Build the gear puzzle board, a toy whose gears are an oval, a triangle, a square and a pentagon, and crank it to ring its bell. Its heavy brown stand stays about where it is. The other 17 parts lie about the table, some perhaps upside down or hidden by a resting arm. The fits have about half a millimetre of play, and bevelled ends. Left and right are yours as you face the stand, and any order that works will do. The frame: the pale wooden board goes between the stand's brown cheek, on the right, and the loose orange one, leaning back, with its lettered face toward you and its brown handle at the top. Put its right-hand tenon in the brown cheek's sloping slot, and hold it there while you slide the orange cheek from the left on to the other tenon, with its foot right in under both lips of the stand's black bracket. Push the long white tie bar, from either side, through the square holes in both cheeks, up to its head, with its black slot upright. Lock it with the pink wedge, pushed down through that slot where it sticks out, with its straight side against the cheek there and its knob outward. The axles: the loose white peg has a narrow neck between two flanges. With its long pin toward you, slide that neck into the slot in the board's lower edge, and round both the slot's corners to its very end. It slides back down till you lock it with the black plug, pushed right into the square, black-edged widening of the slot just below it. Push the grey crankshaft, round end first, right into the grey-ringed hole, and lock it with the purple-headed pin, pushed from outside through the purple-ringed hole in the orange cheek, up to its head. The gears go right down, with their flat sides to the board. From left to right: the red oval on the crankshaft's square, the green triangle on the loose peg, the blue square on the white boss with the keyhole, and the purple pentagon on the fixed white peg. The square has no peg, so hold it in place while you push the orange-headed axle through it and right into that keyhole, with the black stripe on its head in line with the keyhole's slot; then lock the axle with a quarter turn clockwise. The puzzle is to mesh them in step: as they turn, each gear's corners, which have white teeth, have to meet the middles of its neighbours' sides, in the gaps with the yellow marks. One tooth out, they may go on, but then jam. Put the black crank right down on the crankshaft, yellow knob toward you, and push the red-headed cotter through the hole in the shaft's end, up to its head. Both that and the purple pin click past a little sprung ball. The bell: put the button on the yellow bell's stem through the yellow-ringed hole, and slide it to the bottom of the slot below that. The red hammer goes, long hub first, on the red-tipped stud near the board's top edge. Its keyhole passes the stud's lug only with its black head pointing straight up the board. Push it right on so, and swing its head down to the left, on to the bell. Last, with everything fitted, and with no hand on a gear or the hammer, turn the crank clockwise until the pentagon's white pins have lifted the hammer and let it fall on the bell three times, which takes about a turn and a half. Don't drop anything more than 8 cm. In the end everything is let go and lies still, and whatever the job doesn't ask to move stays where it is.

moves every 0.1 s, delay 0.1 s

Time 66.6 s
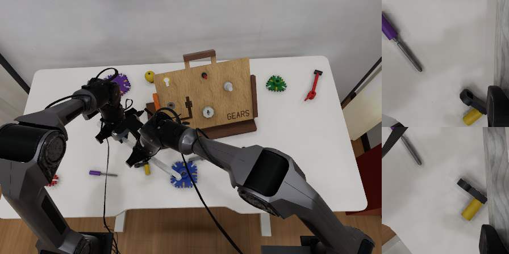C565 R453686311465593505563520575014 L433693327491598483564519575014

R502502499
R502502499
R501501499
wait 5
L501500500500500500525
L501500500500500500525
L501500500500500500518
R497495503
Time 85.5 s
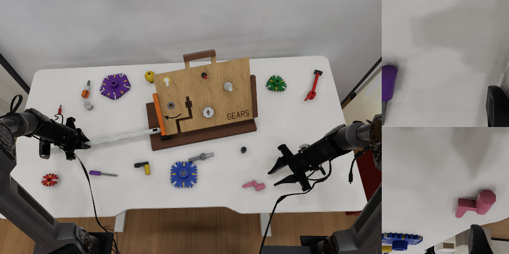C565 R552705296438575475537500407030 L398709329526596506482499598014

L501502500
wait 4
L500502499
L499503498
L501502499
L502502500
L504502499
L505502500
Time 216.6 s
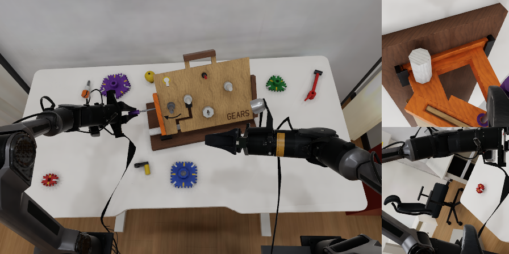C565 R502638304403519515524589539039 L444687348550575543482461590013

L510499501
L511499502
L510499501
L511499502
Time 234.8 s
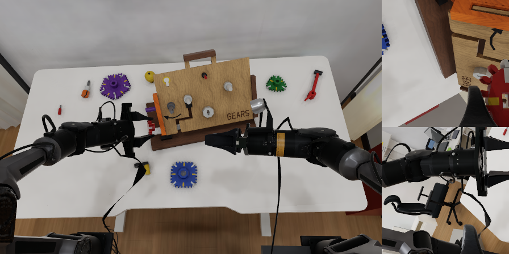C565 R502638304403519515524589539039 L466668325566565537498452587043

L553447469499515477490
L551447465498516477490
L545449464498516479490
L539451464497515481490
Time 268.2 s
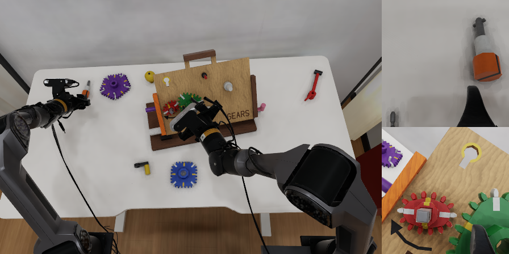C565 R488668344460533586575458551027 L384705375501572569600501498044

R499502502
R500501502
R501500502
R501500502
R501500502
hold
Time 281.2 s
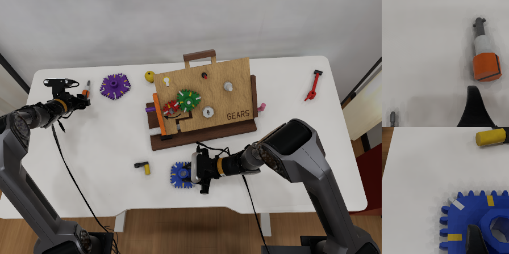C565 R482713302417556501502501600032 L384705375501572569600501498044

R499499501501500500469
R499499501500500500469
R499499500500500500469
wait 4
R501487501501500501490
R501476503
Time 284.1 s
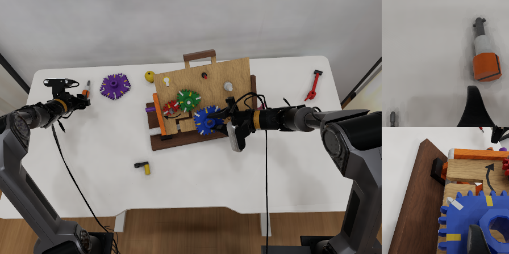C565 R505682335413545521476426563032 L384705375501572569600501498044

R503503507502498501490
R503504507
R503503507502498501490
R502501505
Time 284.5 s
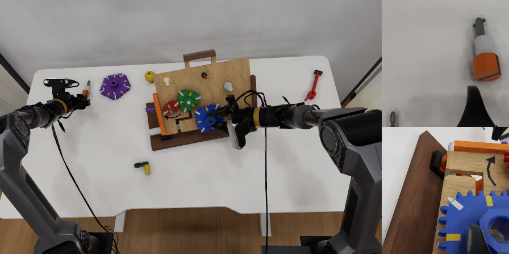C565 R505684338413545521476425562032 L384705375501572569600501498044

R502500502
R502499500
R502498499
R501498499
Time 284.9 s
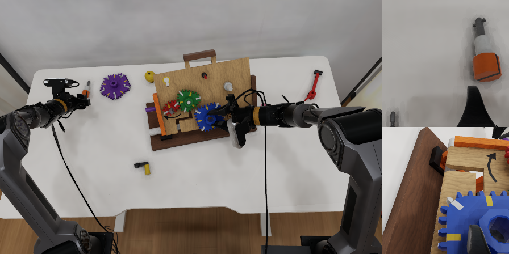C565 R505685339413546521475425561032 L384705375501572569600501498044

R501498499
hold
hold
hold
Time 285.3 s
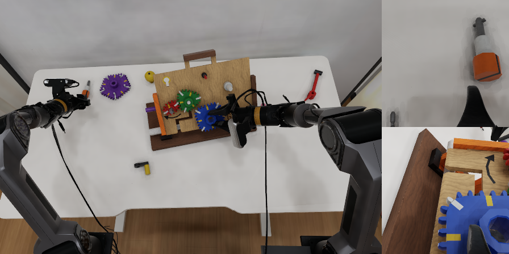C565 R506684338413544520476424561032 L384705375501572569600501498044

hold
hold
R501502503
R501503506
R501503505500501499490
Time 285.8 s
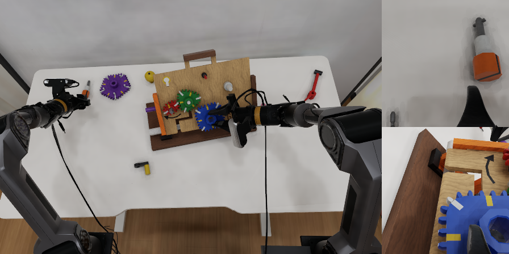C565 R506684339413544520475424560032 L384705375501572569600501498044

R501504506
R501504506
R501504506
R500504505
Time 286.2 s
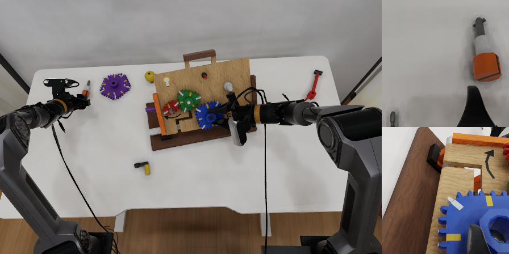C565 R506685341413544520475424560032 L384705375501572569600501498044

R498504505
R497503505
R496502504
R496501503
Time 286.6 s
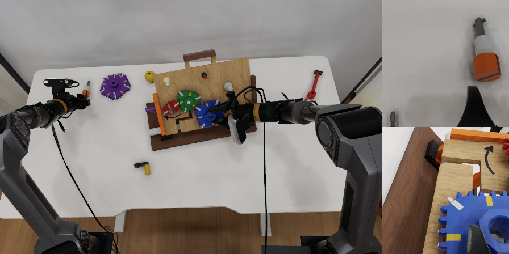C565 R505686342412544521476424560032 L384705375501572569600501498044

R497502502
R497502501
R497502500
R498502500
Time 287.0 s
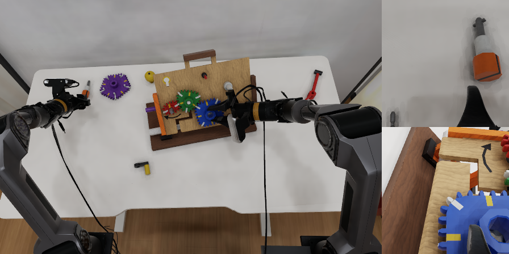C565 R505685343413544521476424560032 L384705375501572569600501498044

R498502500
R498502500
R499502500
hold
hold
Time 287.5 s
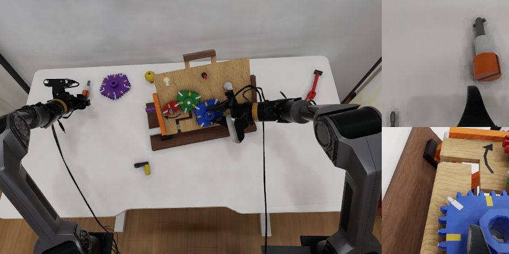C565 R505686343413544521476424561032 L384705375501572569600501498044

hold
L500508508498500500500
L500514514
L499515514497499500500
L502515513497500500500
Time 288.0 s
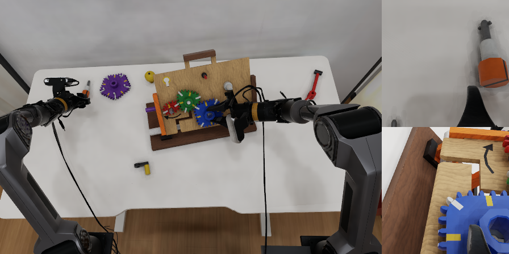C565 R505686343413545521476424561032 L382708378501573569600500499044

L503513512
L503512511
L503510508
L503508507
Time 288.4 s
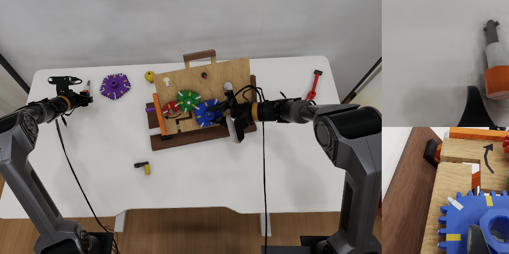C565 R505686343413545521476424561032 L383712382501573568600499499044

L502507507
L502507507
L502507507
L503506506
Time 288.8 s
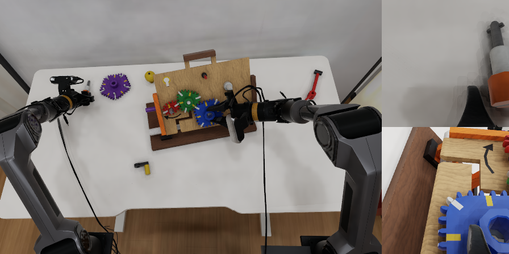C565 R505686343413545521476424561032 L383714384501573568600499499044

L503504504
L503502502
L502501501
L502501501
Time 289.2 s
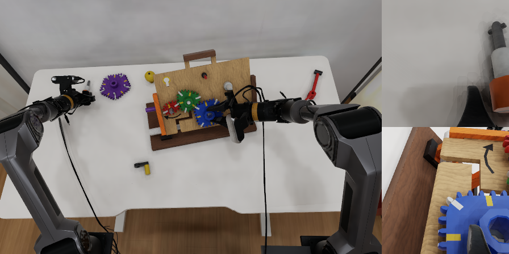C565 R505686343413545521476424561032 L383715384501574568600499499044

L502501501499500501460
L501501501499500501460
L500501500500500501471
L500500500500500500475
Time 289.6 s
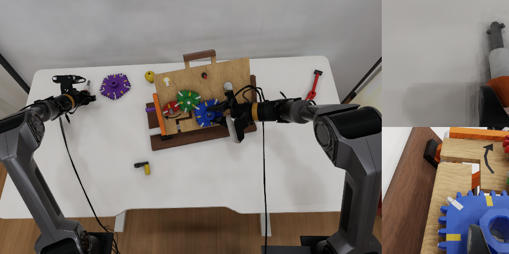C565 R505686343413545521476424561032 L383715385500574567600500499025

L500501499500500500475
L500501499500500500475
hold
hold
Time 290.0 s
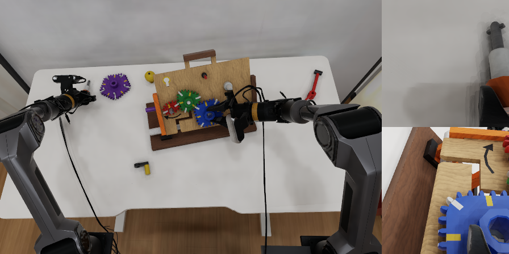C565 R505686343413545521476424561032 L383715385500574567600501499025

hold
hold
L501488499
L502476498
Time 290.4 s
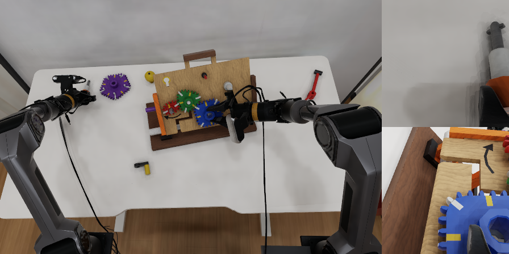C565 R505686343413545521476424561032 L383715385500574567600501499025

L514461491499497497490
L525449487500495496490
L532454482500494495490
L533464479500495495490
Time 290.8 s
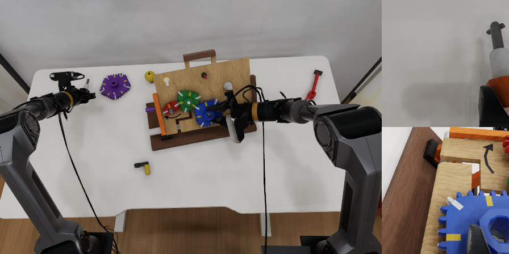C565 R505686343413545521476424561032 L388705381501575566600497502025

L530473477499494494490
L518481484499495496490
L517482482499495497490
L520482477499494496490
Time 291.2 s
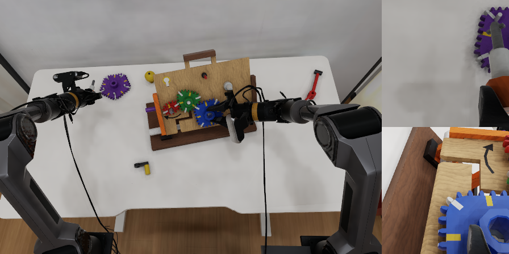C565 R505686343413545521476424561032 L398698372501577563599491508025

L524482472498494495490
L518485481499496497490
L518485481499496497490
L521485477499496496490
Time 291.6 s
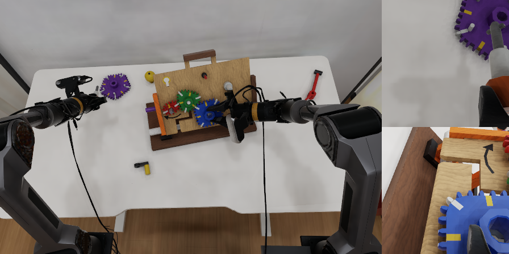C565 R505686343413545521476424561032 L405694364502580561598488513025

L526484472498495495490
L519487480499496497490
L520487481499496497490
L523486478499496496490
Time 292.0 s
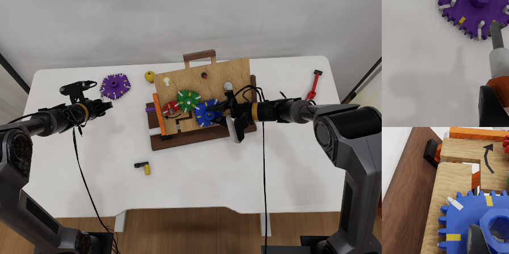C565 R505686343413545521476424561032 L413691355503581558597485517025

L529485473499496495490
L521488481500497496490
L522488482500498497490
L524487480500498497490
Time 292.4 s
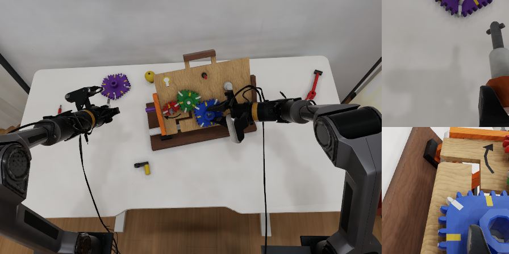C565 R505686343413545521476424561032 L421688347505583556596481520025

L530485476500498496490
L522488483500498496490
L523488482500498496490
L526488480500498495490
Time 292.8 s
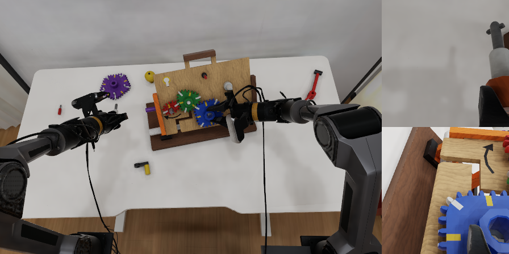C565 R505686343413545521476424561032 L430685340507583555595478520025

L531487476500499495490
L523489483500499496490
L523490483500498495490
L526490481499498494490
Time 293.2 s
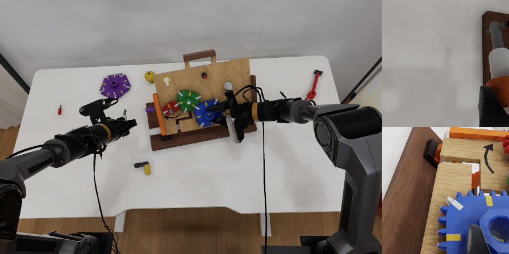C565 R505686343413545521476424561032 L439683333511583555594474521025

L532489476498498493490
L524491483499498495490
L525492484498497494490
L529493483497497494490
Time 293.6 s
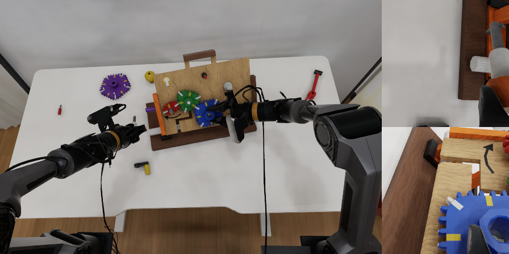C565 R505686343413545521476424561032 L448681326515584553592469523025

L535492480496497492490
L526494485497496493490
L528494489496495493490
L533494491495495492490
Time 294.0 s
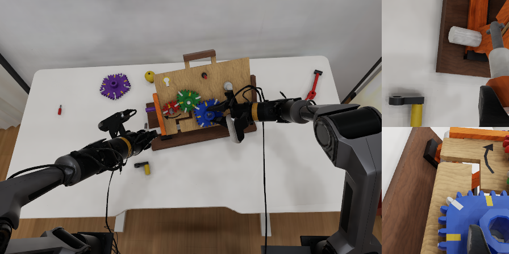C565 R505686343413545521476424561032 L457680320519585549589465527025

L540493492493495491490
L531495495495496493490
L532494499495496494490
L535492503495495493490
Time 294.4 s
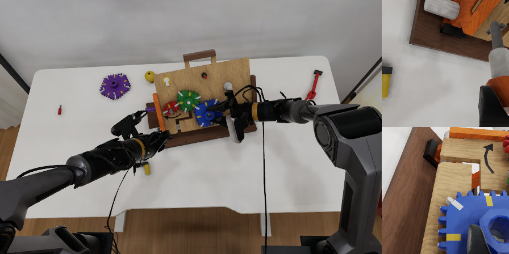C565 R505686343413545521476424561032 L468679317523587544585460535025

L542490505494494491490
L532492504495495493490
L531492506496495493490
L534490509496495493490
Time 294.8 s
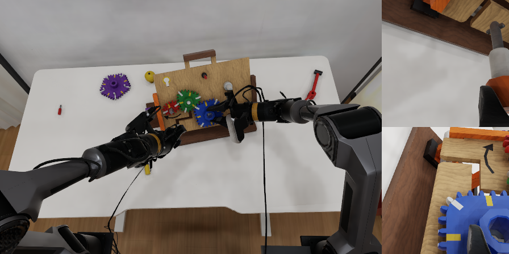C565 R505686343413545521476424561032 L479677317528587540579456542025

L541488512495494491490
L531489510497495492490
L531490509496495492490
L531491510496495493490
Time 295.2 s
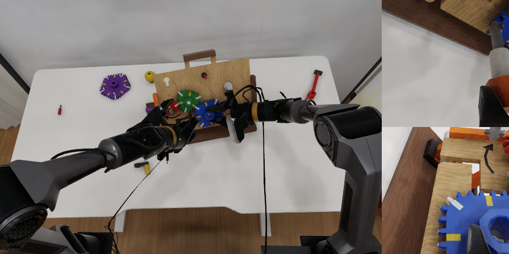C565 R505686343413545521476424561032 L491674320533587537573452549025

L533491510496495493490
L530491509497496493490
L521493507498497495490
L516496508498497495490
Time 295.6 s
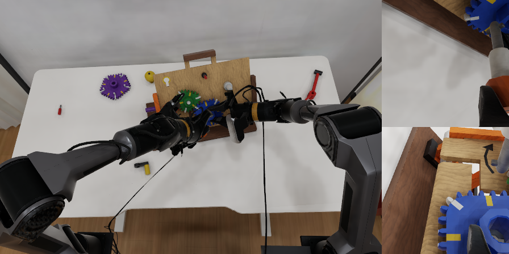C565 R505686343413545521476424561032 L501672323537586535567450554025

L513498509499498496490
L512498510499498497490
L511497510
L509497510500499497490
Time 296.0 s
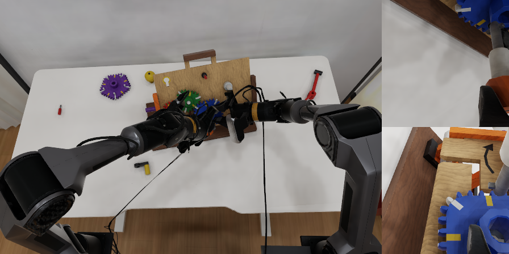C565 R505686343413545521476424561032 L504673325538586533564449557025

L508498509
L508498509500499497490
L507497511
L505496510
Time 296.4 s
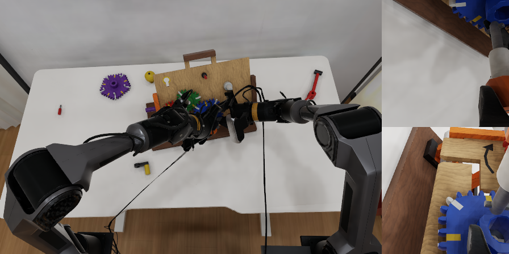C565 R505686343413545521476424561032 L507674325540586532563449559025

L502495508
L501495507
L500495506
L500495506
L500496506
L500496505
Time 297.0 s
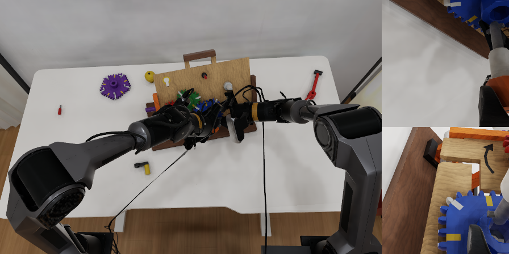C565 R505686343413545521476424561032 L507674326540586532562449559025

L500497503
L500498502
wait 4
L500501502
L500503505
L500504505
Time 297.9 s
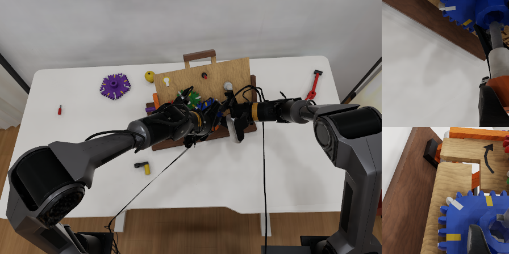C565 R505686343413545521476424561032 L507673328540585533562448558025

L500504504
L501503503
L501502503
L501502504
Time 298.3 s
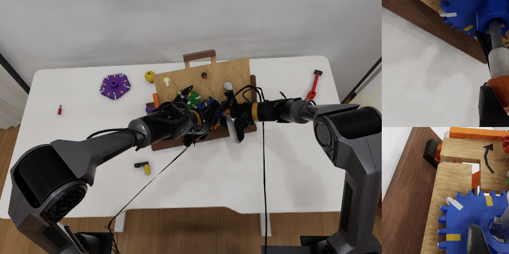C565 R505686343413545521476424561032 L507674329540586533563448558025

L501502504
L501503504
L502503503
L501503504
